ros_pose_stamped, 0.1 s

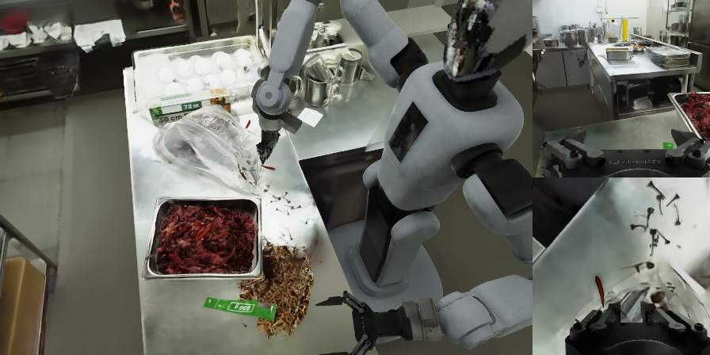R 380 -248 114, 7 -6 -100, 73 68 1, 24. L 424 339 250, 93 -25 -28, -27 -96 -1, 102. Camera 590 505 1091, -16 -56 -81, -96 26 1
right_pose: {position: {x: 0.3796, y: -0.2475, z: 0.1143}, orientation: {x: 0.399, y: 0.916, z: -0.012, w: 0.044}}
right_gripper: {position: 0.0241}
left_pose: {position: {x: 0.4237, y: 0.3388, z: 0.2500}, orientation: {x: 0.793, y: -0.111, z: 0.594, w: 0.075}}
left_gripper: {position: 0.1018}

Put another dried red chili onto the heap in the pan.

right_pose: {position: {x: 0.3532, y: -0.2727, z: 0.0960}, orientation: {x: 0.318, y: 0.945, z: -0.022, w: 0.073}}
right_gripper: {position: 0.0245}
